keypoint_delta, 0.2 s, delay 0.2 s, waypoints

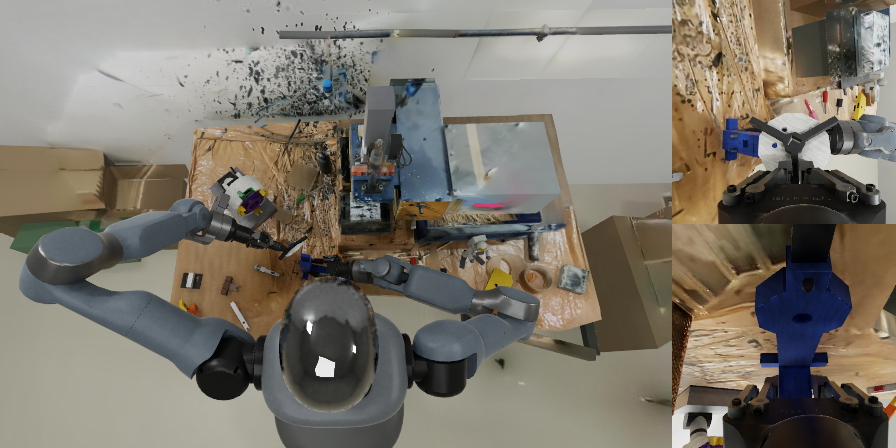R -108 1253 325, -85 49 19, -22 0 -98, 34. L -168 1096 339, 78 61 -13, 61 -79 -9, 8. Camera 1283, -1 93 36, 100 1 0

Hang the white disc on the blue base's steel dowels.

R500499501497502483504502513 L484530480515474521529465510
